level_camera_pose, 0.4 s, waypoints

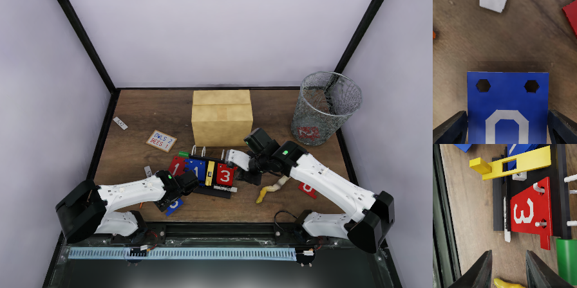R 71 770 340, -50 86 11, 22 0 98, 27. L -204 922 313, -24 94 26, 73 0 68, 64. Camera 959, -1 86 52, 100 1 0
R518692335450586511522500598027 L449730328476594526573500568064

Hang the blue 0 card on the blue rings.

L449728328476594524573501568023
